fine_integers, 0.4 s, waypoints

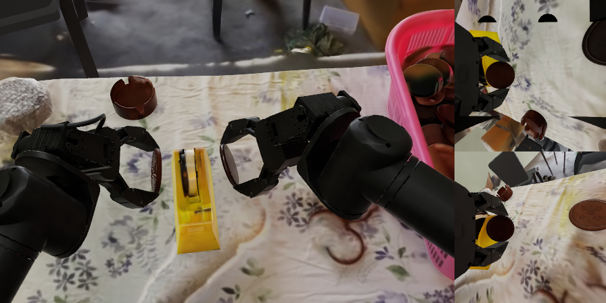R 584 35 49, 25 50 -83, -89 -23 -40, 77. L 578 179 45, 24 -49 -83, 95 -4 30, 79. Camera 153 72 775, 53 -3 -85, -6 -100 0
58357,3462,4868,-20885,14714,1120,7704,57751,17893,4493,19212,17091,-2046,7910

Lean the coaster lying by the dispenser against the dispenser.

58442,3730,4683,-20213,15651,1586,6478,57760,17910,4516,19226,17086,-2032,6430
